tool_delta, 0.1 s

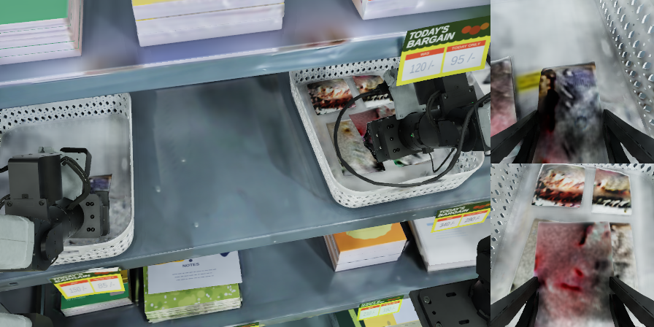R 244 645 565, -23 77 59, 94 1 35, 69. L -263 678 443, 0 71 70, 100 0 0, 66. Camera 695, 0 79 62, 100 0 0

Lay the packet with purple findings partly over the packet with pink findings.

R506500500500503500496 L534500494500514501497
